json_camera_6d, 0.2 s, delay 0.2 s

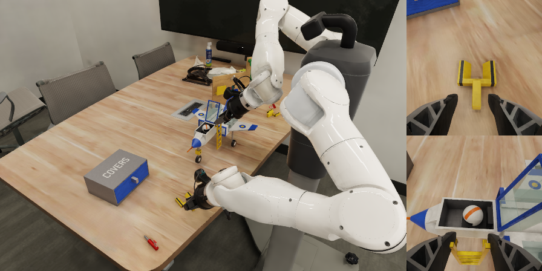R 66 -57 1066, -62 40 68, 48 -49 73, 38. L -31 220 893, -40 32 86, 80 -33 50, 34. Camera 744, 0 -83 -56
{"right": {"position": [0.066, -0.057, 1.066], "rotation": [-0.626, -0.772, -0.114, 0.476, -0.494, 0.727], "gripper": 0.038}, "left": {"position": [-0.031, 0.220, 0.893], "rotation": [-0.441, -0.889, 0.121, 0.803, -0.331, 0.496], "gripper": 0.034}}

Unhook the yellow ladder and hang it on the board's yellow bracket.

{"right": {"position": [0.090, -0.142, 1.045], "rotation": [-0.723, -0.684, -0.098, 0.380, -0.512, 0.770], "gripper": 0.000}, "left": {"position": [-0.031, 0.220, 0.893], "rotation": [-0.441, -0.889, 0.123, 0.803, -0.330, 0.495], "gripper": 0.033}}
